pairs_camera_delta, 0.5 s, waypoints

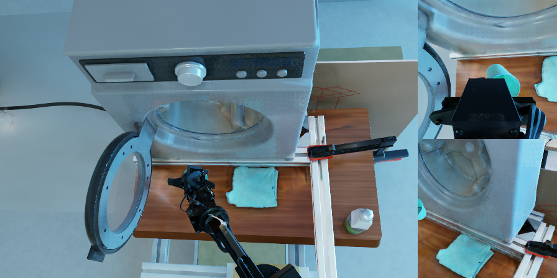R -47 91 843, -20 -11 97, 97 10 21, 7. Camera 938, -14 -38 -92

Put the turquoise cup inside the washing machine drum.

position x=+27 y=-73 z=-17 rotation rx=+20.7 ry=-18.1 rz=+46.8 grip=-7
